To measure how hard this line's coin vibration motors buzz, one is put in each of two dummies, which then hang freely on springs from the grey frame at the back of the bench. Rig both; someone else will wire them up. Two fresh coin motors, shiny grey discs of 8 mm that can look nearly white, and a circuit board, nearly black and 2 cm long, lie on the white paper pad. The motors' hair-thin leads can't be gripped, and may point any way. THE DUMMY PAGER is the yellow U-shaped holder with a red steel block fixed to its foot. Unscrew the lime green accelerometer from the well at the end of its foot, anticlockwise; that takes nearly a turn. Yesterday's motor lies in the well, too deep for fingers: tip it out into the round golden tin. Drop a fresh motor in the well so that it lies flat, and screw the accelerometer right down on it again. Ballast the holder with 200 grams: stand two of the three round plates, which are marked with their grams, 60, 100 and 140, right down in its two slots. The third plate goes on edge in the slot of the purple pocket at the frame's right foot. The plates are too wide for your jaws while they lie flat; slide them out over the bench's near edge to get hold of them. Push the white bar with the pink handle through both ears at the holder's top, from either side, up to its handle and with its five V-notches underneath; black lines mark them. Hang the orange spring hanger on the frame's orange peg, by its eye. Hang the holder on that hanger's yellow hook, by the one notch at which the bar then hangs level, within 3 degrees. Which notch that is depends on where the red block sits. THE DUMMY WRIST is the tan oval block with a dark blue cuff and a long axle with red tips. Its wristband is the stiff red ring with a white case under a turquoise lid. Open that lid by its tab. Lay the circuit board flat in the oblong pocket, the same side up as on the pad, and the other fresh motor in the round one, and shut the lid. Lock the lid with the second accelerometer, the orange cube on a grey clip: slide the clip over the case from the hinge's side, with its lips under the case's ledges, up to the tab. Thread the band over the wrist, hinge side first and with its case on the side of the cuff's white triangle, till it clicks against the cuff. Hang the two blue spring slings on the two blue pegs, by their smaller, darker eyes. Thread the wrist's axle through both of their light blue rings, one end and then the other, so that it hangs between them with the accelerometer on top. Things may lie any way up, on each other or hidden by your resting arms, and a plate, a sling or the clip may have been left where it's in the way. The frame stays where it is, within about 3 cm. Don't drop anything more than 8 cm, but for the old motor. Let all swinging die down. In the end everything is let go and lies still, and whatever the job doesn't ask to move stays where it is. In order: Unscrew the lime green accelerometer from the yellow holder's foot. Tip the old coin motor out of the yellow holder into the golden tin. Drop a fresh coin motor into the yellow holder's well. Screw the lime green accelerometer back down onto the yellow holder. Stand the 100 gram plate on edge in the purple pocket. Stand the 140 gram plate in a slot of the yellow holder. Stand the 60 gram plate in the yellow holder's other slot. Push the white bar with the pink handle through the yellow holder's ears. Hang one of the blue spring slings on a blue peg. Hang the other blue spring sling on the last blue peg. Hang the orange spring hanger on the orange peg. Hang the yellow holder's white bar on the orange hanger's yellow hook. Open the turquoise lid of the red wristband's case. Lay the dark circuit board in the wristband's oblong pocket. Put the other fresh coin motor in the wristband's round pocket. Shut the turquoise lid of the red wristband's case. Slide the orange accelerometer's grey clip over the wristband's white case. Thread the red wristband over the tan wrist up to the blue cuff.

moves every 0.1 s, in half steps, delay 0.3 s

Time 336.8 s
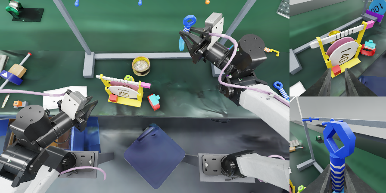C572 R527604337425499566566501575015 L458631288556544570578501437020

R441500503500512500490
R425500502500510500490
R434500507500508500490
R434500516500510500490
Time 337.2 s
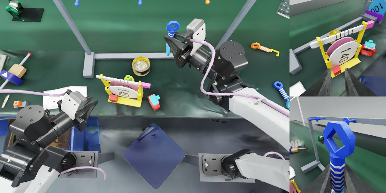C572 R516604333425500566566501575015 L458631288556544570578501437020

R430500520500510500490
R416498521500510500490
R430500514500508500490
R431502519500508500490
